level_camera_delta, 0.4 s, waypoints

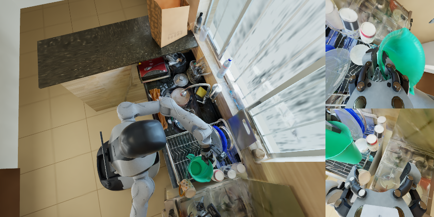R 284 1057 -239, 65 58 50, 62 -2 -78, 121. L 303 1092 -2, 25 64 -73, -74 -35 -57, 9. Camera 1361, 0 94 33, 100 0 0

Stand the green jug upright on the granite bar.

L499480502499500500491
